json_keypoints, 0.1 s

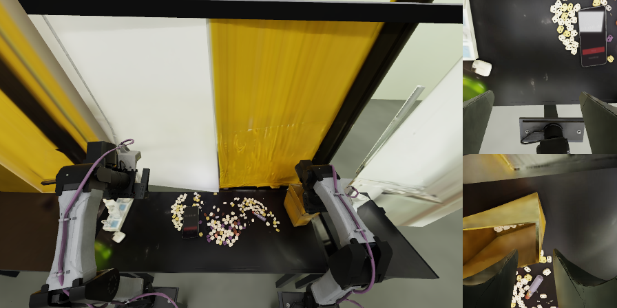R 302 -333 203, 2 -51 -86, -99 10 -8, 35. L 276 353 320, 51 0 -86, -2 -100 -1, 87. Camera -48 -1 881, 69 1 -72, 3 -100 1
{"right": {"points": [299.2, -272.5, 306.3, 329.0, -336.3, 205.3, 274.2, -330.7, 200.7]}, "left": {"points": [215.4, 353.3, 423.4, 275.1, 299.5, 319.5, 277.1, 406.5, 320.3]}}

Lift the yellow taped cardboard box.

{"right": {"points": [299.3, -275.7, 287.2, 326.3, -338.4, 184.8, 271.6, -332.4, 181.5]}}
